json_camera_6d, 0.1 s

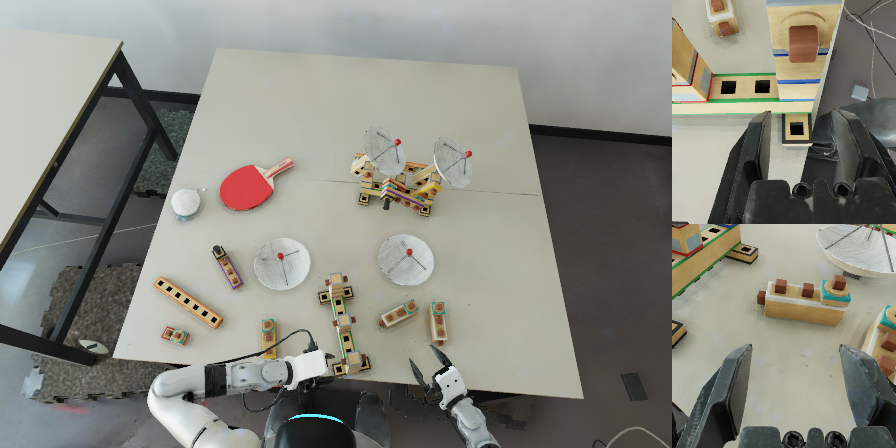R 210 319 938, -46 -62 63, 86 -49 15, 57. L -7 337 910, 81 10 57, 22 85 -47, 41. Camera 1050, 1 -47 -88
{"right": {"position": [0.210, 0.319, 0.938], "rotation": [-0.214, -0.616, -0.758, 0.860, -0.487, 0.153], "gripper": 0.057}, "left": {"position": [-0.007, 0.337, 0.910], "rotation": [0.538, -0.510, -0.671, 0.222, 0.854, -0.471], "gripper": 0.041}}

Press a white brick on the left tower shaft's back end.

{"right": {"position": [0.231, 0.312, 0.945], "rotation": [-0.157, -0.715, -0.682, 0.936, -0.329, 0.129], "gripper": 0.058}, "left": {"position": [-0.001, 0.331, 0.901], "rotation": [0.507, -0.504, -0.699, 0.210, 0.859, -0.467], "gripper": 0.042}}
